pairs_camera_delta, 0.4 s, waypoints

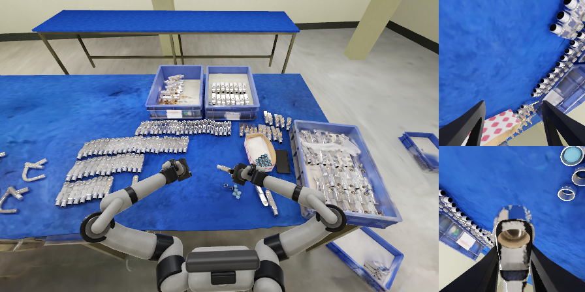R 79 145 1018, -38 2 92, -34 93 -16, 28. L -180 117 999, 11 0 99, -40 -91 5, 54. Camera 1013, 2 -63 -77

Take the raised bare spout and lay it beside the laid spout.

R: position x=-37 y=-15 z=+6 rotation rx=+7.9 ry=-2.9 rz=-8.5 grip=-28 | L: position x=+47 y=+0 z=-12 rotation rx=+4.8 ry=+3.5 rz=+10.1 grip=+1
